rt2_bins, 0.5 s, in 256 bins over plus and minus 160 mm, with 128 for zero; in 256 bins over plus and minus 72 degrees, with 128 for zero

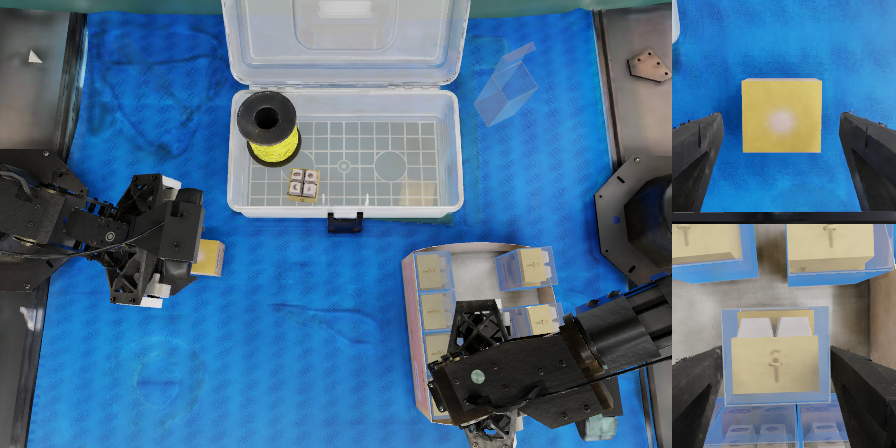R -185 -185 91, 3 -44 -90, -100 -5 -1, 51. L -50 200 74, -3 -39 -92, -100 8 0, 56. Camera -138 10 678, 20 0 -98, 1 -100 0

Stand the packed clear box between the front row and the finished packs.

0 128 128 123 128 127 128 3 128 128 128 128 128 128 25
